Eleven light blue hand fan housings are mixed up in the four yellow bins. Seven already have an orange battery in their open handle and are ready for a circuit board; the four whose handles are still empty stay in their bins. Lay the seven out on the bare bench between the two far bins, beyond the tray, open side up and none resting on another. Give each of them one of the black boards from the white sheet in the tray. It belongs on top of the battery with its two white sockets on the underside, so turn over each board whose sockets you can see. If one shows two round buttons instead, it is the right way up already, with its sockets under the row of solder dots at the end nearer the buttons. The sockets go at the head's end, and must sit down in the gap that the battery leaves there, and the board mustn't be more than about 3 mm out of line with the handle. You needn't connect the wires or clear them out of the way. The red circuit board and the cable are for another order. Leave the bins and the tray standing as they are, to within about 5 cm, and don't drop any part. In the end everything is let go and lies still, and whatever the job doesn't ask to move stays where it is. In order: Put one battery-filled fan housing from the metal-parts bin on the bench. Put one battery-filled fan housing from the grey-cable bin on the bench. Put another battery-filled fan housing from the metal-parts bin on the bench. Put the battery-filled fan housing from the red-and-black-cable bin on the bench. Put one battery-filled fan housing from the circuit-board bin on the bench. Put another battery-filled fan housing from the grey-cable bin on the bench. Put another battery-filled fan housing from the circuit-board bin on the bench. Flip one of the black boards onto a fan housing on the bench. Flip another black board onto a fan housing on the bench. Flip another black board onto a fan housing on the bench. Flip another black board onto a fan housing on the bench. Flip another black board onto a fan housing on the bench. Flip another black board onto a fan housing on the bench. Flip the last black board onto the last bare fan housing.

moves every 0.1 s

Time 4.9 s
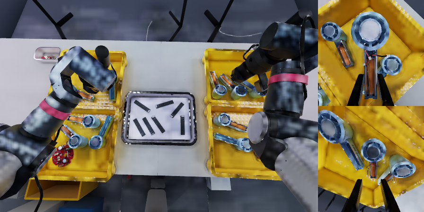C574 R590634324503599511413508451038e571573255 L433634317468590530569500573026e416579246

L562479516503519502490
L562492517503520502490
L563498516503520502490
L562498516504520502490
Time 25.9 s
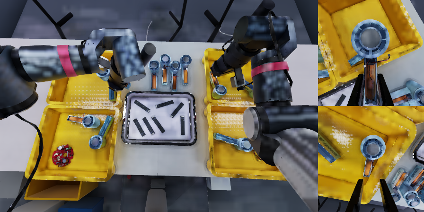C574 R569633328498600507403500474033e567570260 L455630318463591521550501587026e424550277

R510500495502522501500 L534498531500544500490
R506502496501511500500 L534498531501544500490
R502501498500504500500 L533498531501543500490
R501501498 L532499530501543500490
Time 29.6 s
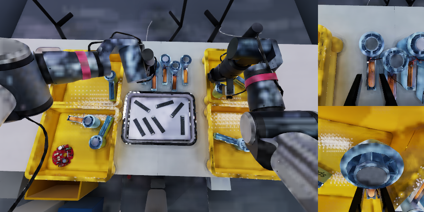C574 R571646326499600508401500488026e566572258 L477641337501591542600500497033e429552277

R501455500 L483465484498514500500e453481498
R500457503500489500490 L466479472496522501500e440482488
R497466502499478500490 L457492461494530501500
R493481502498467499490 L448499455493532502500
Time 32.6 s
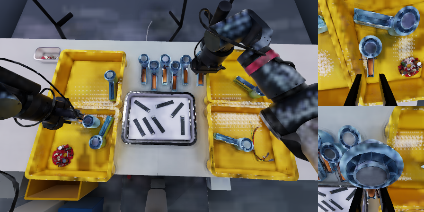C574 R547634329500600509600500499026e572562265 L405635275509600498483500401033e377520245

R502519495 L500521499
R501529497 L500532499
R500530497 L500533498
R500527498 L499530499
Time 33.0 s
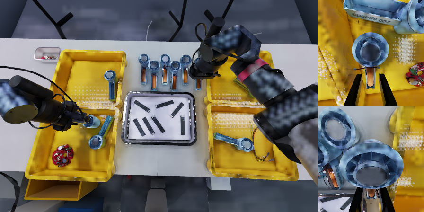C574 R548645328500600509600500499026e570565264 L405647275509600498484500401033e379527248

R501519501 L499521500
R500512502 L499512499
R500508504 L499505500
R500507504
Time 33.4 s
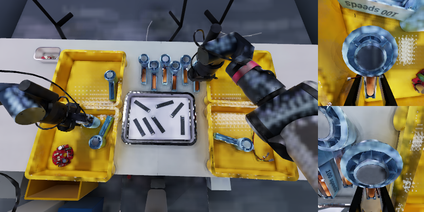C574 R548650329500600509600500499026e566565265 L404651275509600498484500401033e380531250

R500505503 L500500500500500500467
R500504502 L500500500501500500467
R500503501 L500500500500500500476
L500500500500500500476
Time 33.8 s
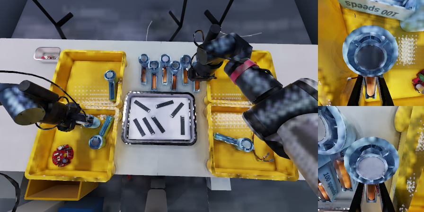C574 R548651330500600509600500499026e564565266 L404651275509600499484500401026e380531250

R500501500500499500514 L500500500500500500476
R500500500500499500508
R500500500500500500505 L500491500
L500483500
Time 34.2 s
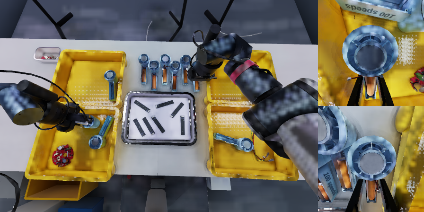C574 R548651330500600509600500500033e564565266 L404649275509600498483499401026e379529249

R501496500 L501467503
R501491500 L503454505501498500490
R500479498500502500500 L514456516501489499490
R499470497499504500500 L524465524501481499490
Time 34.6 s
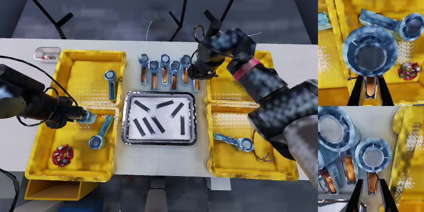C574 R547644329500600509600500499033e567565265 L408634278509600499496499400026e378521247

R486480489499513500500 L537480537502473498490
R475493480499522500500 L543492543501467498490
R459500467498530501500 L548497546501466498490
R449500462497538502500 L547497547502465498490
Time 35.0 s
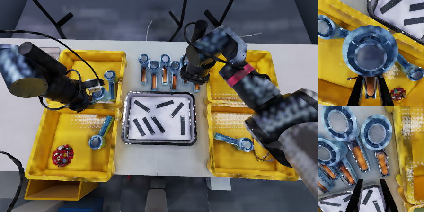C574 R534640320503600506592500460033e565569261 L426630295510599504546499411026e384526257

R443501459497539503500 L548498547503465498490
R445501459498540502500e467522481 L547498547502465499490
R446501460498539502494 L548498547502465499490
R447501461498537503494 L548497548503464499490e540528527
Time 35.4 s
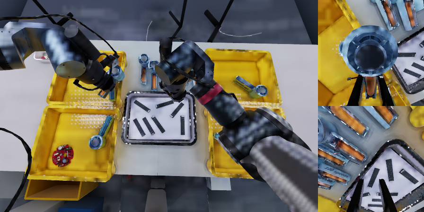C574 R511641303502600502553501415029e552577254 L445630314507599512586500450026e398535269

R461506470498528503500 L547498545503465499490e544527524
R473512478498519502500e490503494 L545499542503466499490
R488514489499511500500e501498503 L535501534502474500490
R497512497 L527503527502481499490
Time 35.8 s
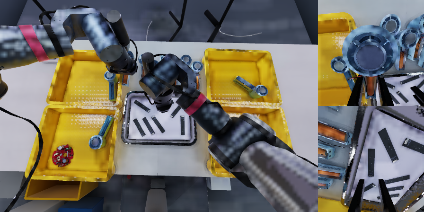C574 R501645295500600500531500405028e547579251 L462631329501599516600500492026e416543278

R502506501 L512508515501489500490
R501502500 L505509507501497500490
Re508495508 L501505503
Re508495508
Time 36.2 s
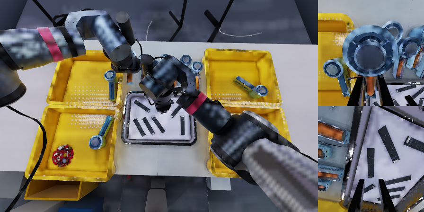C574 R500646295500600500531500405028e548578252 L464634332500599517600500499026e421546279

R504500502
hold
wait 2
R503504501 L500504499500499500490
R503508501 L499507498
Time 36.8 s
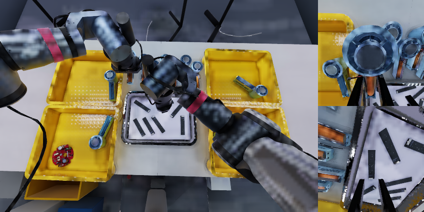C574 R501647296500600500531500405028e549578253 L464635332501598518600500499026e422546278

R503517501 L499519497
R503523500500501500500e502497504 L499529498
R501518498e503496506 L499531497
R503510501 L499528499
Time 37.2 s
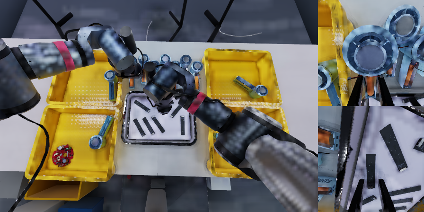C574 R502654296500600500530500405028e549577254 L464646331501598517600500499026e426551277

R501505501 L499519500
R500504500 L499513500
R499502500500500500473 L499508502
R500501500500500500473e503495507 L500506501
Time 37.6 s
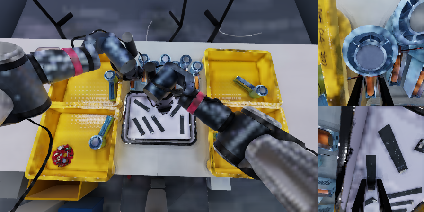C574 R501655296500600500529501404019e549577254 L464651332500598517600500499026e429555276

R501502499500500500483e505495508 L500503501
R502501500500499499483
R502501500500500499483 L500501500500499500514
R502500500 L500500500500499500508
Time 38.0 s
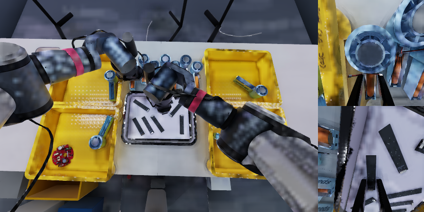C574 R501655296500600501530501405019e551576256 L464651332500598517600500500030e430555276

R502492500499501500490 L500500500500500500505
R502485500500502501490
R499479501500510508490 L500495500
R498477501498518515490e529502494 L500491500
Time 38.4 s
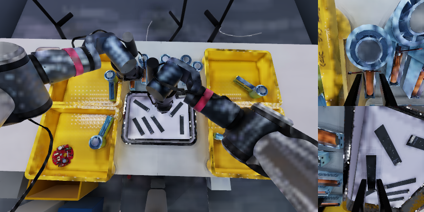C574 R501648296491600500520502402019e555576255 L464650332500598517600500500033e428554276

R499472502495527522490e536505486 L501480497500500497500
R498468503493533527490 L503471494500500493500
R498467502488534529490 L511465483500500480500
R498466502484533530490 L519463471500500469500
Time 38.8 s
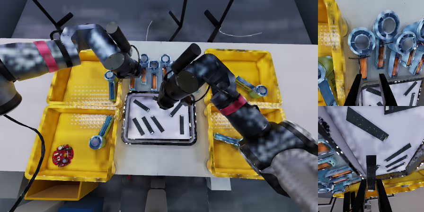C574 R498634297452588499475486404019e567580246 L469637327522596518598478500033e413550273

R498465503480532530490 L521460460499500461500e433503458
R498465502476530531490 L525455456499501455500e441511448
R497464503473526531490 L523453456499499453500
R498465503471523530490 L521457458499498457500
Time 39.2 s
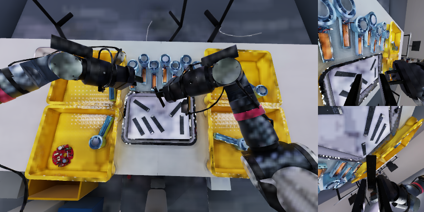C574 R497618298418557500457438434019e569583237 L480618308576563516564423498033e392554253

R499481502483513517490 L511474474499498474500
R499482501481509517490 L513472474498498472500
R496469501470512527490 L522457465500500460500
R497467504467511528490 L518466465498499464500
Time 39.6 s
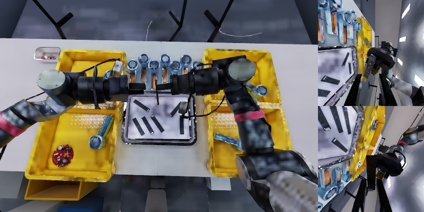C574 R496606298403526500475408470019e566585235 L487603295597520515520402498033e392568235

R497469502468507526490 L512473476498498473500
R498477502477504519490 L506484487499499485500
R499486502486501513490e502499503 L502495495499500494500
R499493501493500506490e508497503 L500498500
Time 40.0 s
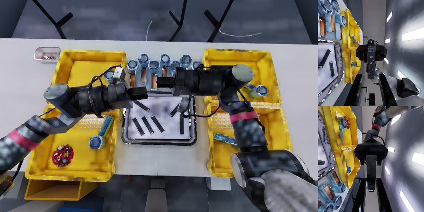C574 R495598299400500501500400499019e564585235 L490598290599501516501400500033e397575226

Le503503496
Le503503496
hold
hold
